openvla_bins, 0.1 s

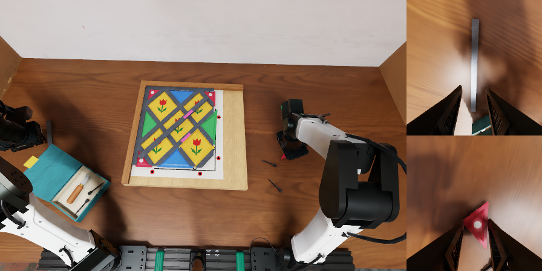R 314 52 797, 31 33 89, 28 86 -42, 39. L -541 22 725, -8 27 96, 94 -31 17, 38. Camera 751, 2 -43 -90

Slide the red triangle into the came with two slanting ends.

126 120 113 131 125 121 81 128 128 128 128 128 128 108
